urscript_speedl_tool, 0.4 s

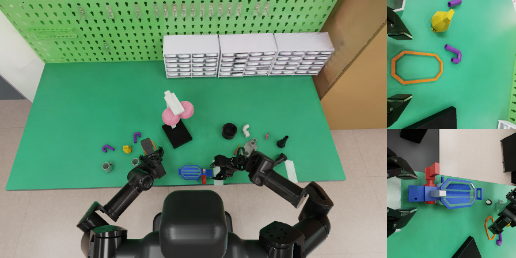R 97 1210 353, -67 75 -1, -2 0 100, 52. L -239 1216 469, -31 71 64, 90 -1 44, 92. Camera 1248, 0 89 45, 100 0 0

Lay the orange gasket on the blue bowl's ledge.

speedl(in_tool([-0.001, 0.003, 0.039, 0.00, 0.00, 0.00]), a=5) # right
rq_move(129) # right
speedl(in_tool([0.000, -0.001, 0.025, 0.00, 0.00, 0.00]), a=5) # left
rq_move(37) # left
